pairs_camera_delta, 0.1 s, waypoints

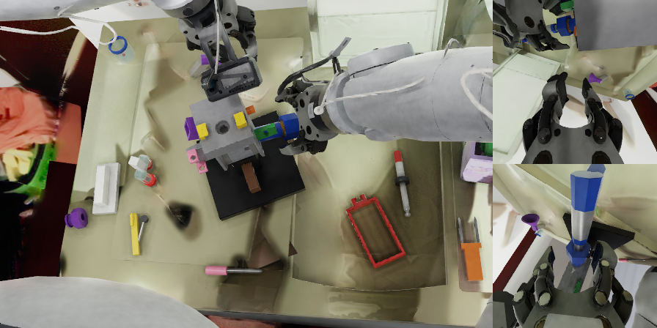R 64 -65 847, -41 7 91, 26 96 5, 72. L -13 -158 769, 38 31 87, -91 30 29, 24. Camera 847, -23 -33 -92

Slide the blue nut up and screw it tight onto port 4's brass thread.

R: position x=+2 y=+5 z=+1 rotation rx=+10.3 ry=-3.3 rz=+2.4 grip=+1 | L: position x=+0 y=-1 z=+0 rotation rx=+0.1 ry=-0.1 rz=+0.2 grip=+1
